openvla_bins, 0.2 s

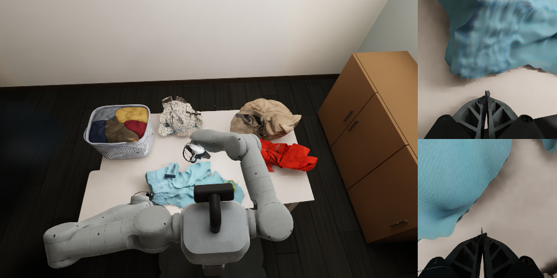R -70 113 1423, -9 41 91, -90 -42 10, 0. L -279 375 1282, 8 31 95, 100 -2 -8, 0. Camera 1309, 0 -54 -84

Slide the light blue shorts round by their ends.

129 133 127 127 127 124 0 127 126 132 126 124 128 0
